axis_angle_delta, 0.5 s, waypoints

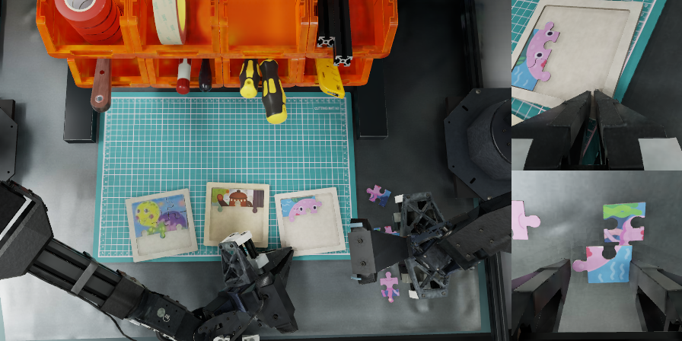R -170 -277 37, 3 -2 -100, 100 8 3, 39. L -181 -83 19, 50 -69 -52, -86 -42 -28, 0. Camera -186 -10 790, 19 -3 -98, -2 -100 3

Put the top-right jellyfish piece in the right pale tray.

right position: 3.7 7.6 0.4; rotation: 0.55 -0.75 -0.36 1.3; gripper: 3.4
left position: 0.0 0.2 -0.5; rotation: 0.93 0.36 0.02 1.0
